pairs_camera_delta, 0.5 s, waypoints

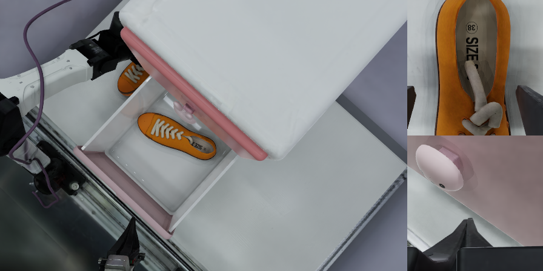R -185 225 670, 8 -97 23, 100 8 -2, 0. L -175 -271 825, 42 -44 80, 76 65 -4, 86. Camera 870, 0 -6 -100

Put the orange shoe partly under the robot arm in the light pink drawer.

R: position x=+0 y=+0 z=+0 | L: position x=-5 y=+10 z=+32 rotation rx=-0.9 ry=-1.1 rz=+0.6 grip=+1
